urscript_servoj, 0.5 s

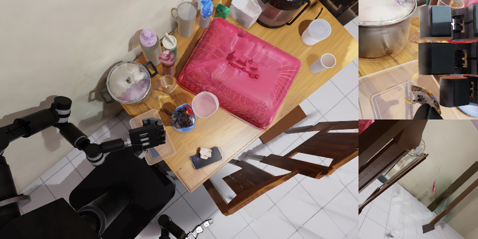R joints 96 -74 -122 -49 87 -127 -9, 342 -470 185, 93 -1 -36, 2 100 1, 114, tips -112 -40 144, -161 -174 131, -136 -195 131, -110 -215 123. L joints -115 -66 -28 107 -148 58 -25, 455 97 171, 13 52 -85, 99 0 16, 0, tips -108 77 121, -92 88 103, -55 88 99, -34 108 98. Camera 507 -60 1286, 8 8 -99, 69 -72 0
servoj([1.6745, -1.2883, -2.1344, -0.8592, 1.5237, -2.2150, -0.1537]) # right
rq_move(0) # right
set_thumb([-0.112, -0.040, 0.144]) # right
set_index([-0.161, -0.174, 0.131]) # right
set_middle([-0.136, -0.195, 0.131]) # right
set_ring([-0.110, -0.215, 0.123]) # right
servoj([-2.0010, -1.1575, -0.4900, 1.8686, -2.5840, 1.0072, -0.4417]) # left
rq_move(255) # left
set_thumb([-0.108, 0.077, 0.121]) # left
set_index([-0.092, 0.088, 0.103]) # left
set_middle([-0.055, 0.088, 0.099]) # left
set_ring([-0.034, 0.108, 0.098]) # left

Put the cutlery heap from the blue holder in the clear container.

set_index([-0.161, -0.173, 0.131]) # right
set_ring([-0.109, -0.214, 0.123]) # right
servoj([-1.9522, -1.1530, -0.4953, 1.8047, -2.5049, 0.9353, -0.5074]) # left
set_middle([-0.055, 0.088, 0.098]) # left
set_ring([-0.034, 0.108, 0.099]) # left
